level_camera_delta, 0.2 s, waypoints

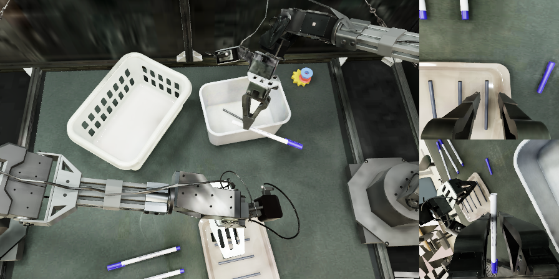R 86 634 311, -33 73 -60, 31 69 66, 8. L 23 762 118, -1 100 0, -22 0 98, 21. Camera 796, 1 92 40, 100 -1 0

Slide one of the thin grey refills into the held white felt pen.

R491500493509492499492 L500500500500500500499
